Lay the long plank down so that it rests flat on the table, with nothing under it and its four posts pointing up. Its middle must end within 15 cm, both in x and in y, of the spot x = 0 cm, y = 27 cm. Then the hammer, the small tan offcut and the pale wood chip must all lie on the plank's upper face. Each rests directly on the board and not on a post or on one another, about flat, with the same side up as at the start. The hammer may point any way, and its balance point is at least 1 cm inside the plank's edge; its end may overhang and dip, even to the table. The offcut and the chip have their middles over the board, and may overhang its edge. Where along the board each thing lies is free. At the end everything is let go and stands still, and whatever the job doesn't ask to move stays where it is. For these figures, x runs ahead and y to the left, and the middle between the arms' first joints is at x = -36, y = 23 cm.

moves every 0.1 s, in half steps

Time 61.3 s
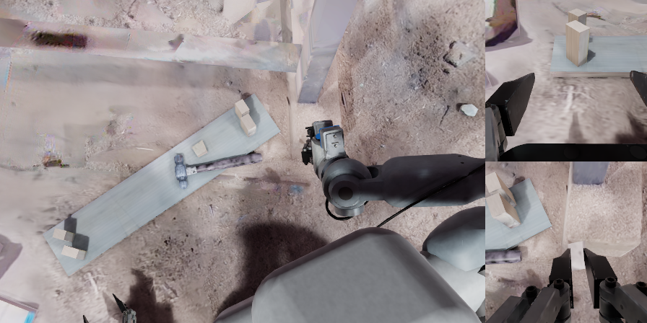C578 R541813330490585551598500519013e635724290 L413830232445538574580500559083e480727131

R448524505
R433530501500496500490
R459520505
R460524508
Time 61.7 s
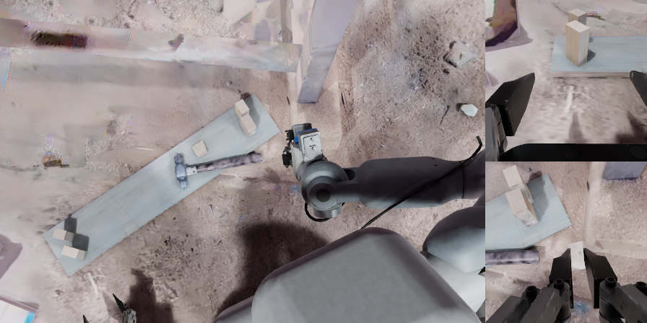C578 R530818330489585551598500520013e626733291 L413830232445538574580500559083e480727131

R448530511503498499490
R436536509
R463526511
R461526510
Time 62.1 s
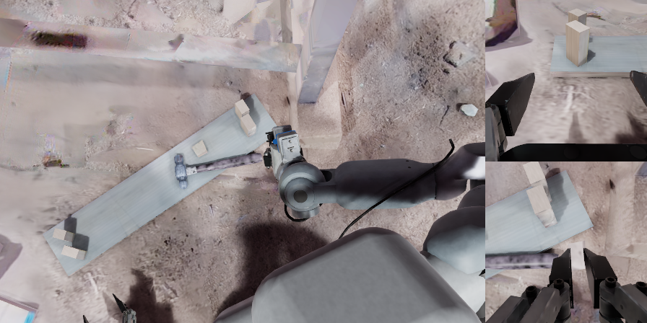C578 R520823330488585551598500522013e618740291 L413830232445538574580500559083e480727131

R450530512503498499490
R436534509500496500490
R463526511
R462526513e460522492
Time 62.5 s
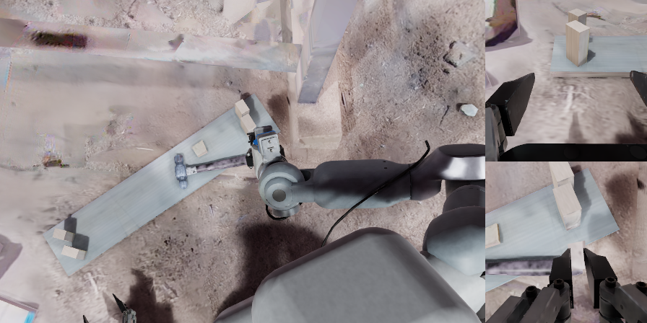C578 R509829331488585551597500523013e607745291 L413830232445538574580500559083e480727131

R451532510501498498490e447528492
R436536509
R463526511
R462526513503498499490
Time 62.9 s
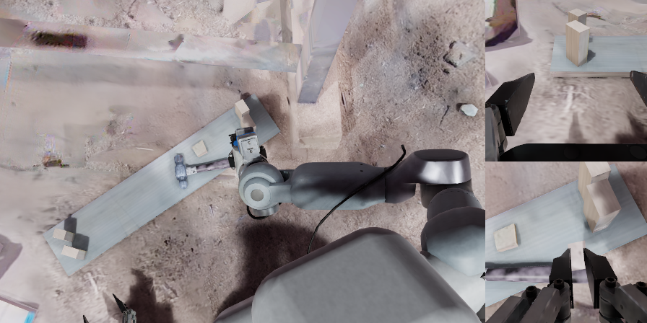C578 R499835332487585551597500525013e596750290 L413830232445538574580500559083e480727131

R452534513
R439538512501496498490
R465526512
R486536518
